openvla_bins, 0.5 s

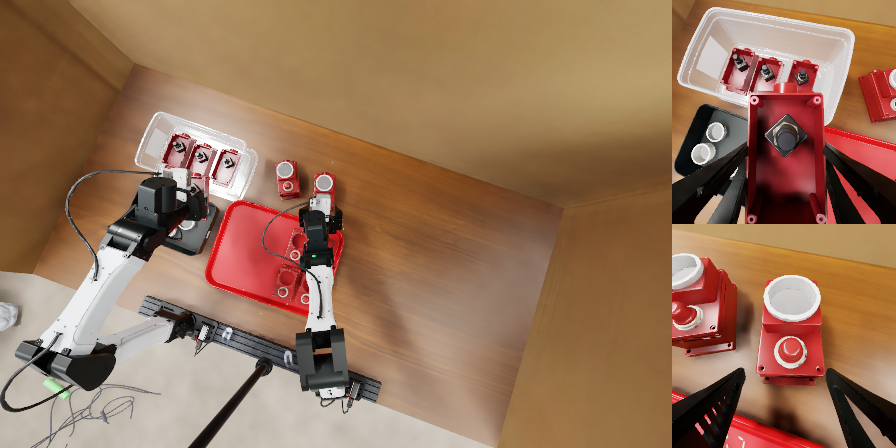R -46 -52 908, 2 -63 77, 100 4 0, 83. L -398 -76 779, -5 -44 90, 100 4 7, 67. Camera 944, 0 -11 -99

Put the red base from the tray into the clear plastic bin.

128 129 134 128 128 128 225 99 91 128 134 119 142 70
